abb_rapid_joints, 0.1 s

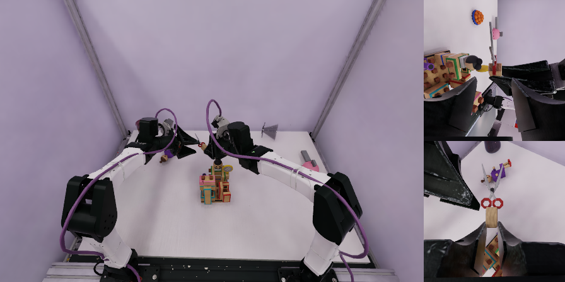R joints 37 101 82 -2 -11 9, 403 47 237, 61 72 -35, 68 -69 -24, 17. L joints -9 96 73 -5 47 -58, 412 101 248, 50 -81 -31, 1 -35 94, 55. Camera -126 16 825, 70 2 -71, 2 -100 -1
T_ROB_R: MoveAbsJ [36.9,101.2,81.6,-1.7,-11.0,9.3], vmax, fine, tool0;
T_ROB_R: g_MoveTo 16.6;
T_ROB_L: MoveAbsJ [-8.7,95.5,73.1,-5.5,47.4,-58.4], vmax, fine, tool0;
T_ROB_L: g_MoveTo 54.7;

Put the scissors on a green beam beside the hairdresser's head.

T_ROB_R: MoveAbsJ [37.0,101.0,81.6,-1.8,-11.2,9.4], vmax, fine, tool0;
T_ROB_R: g_MoveTo 0.0;
T_ROB_L: MoveAbsJ [-10.5,97.2,73.0,-1.3,47.1,-61.6], vmax, fine, tool0;
T_ROB_L: g_MoveTo 53.5;
